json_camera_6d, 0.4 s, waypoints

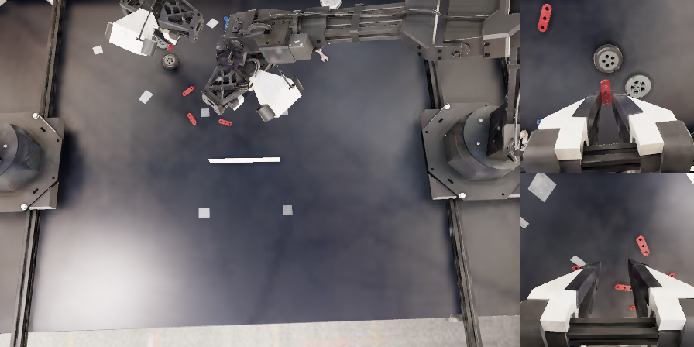R -43 -148 791, -5 29 96, -69 68 -24, 26. L -186 -278 818, -2 26 97, -92 -38 8, 8. Camera 785, 0 -25 -97
{"right": {"position": [-0.043, -0.148, 0.791], "rotation": [0.724, 0.670, -0.165, -0.688, 0.684, -0.241], "gripper": 0.026}, "left": {"position": [-0.186, -0.278, 0.818], "rotation": [-0.383, 0.891, -0.245, -0.924, -0.375, 0.079], "gripper": 0.008}}

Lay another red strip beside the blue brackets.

{"right": {"position": [-0.069, -0.120, 0.805], "rotation": [0.882, 0.455, -0.122, -0.470, 0.839, -0.274], "gripper": 0.027}, "left": {"position": [-0.145, -0.341, 0.848], "rotation": [-0.206, 0.948, -0.243, -0.979, -0.201, 0.046], "gripper": 0.001}}
